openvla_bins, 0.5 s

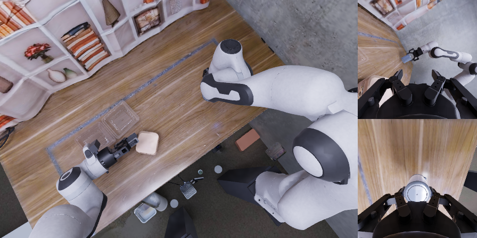R 157 -144 1010, -4 29 96, 61 77 -21, 65. L -173 75 856, 81 -57 15, 27 13 -96, 85. Camera 1042, 0 -25 -97

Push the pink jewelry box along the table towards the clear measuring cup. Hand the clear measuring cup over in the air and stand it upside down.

128 131 140 129 130 128 74 129 128 127 128 127 128 254
